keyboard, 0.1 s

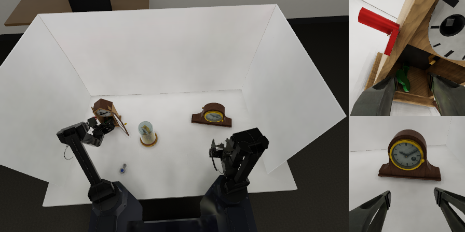R 230 942 427, -3 33 94, 100 0 3, 66. L -449 1047 619, 7 39 92, 89 -45 12, 45. Camera 1092, -2 85 53, 100 2 0

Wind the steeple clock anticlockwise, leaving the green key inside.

L> d1 r1 s5
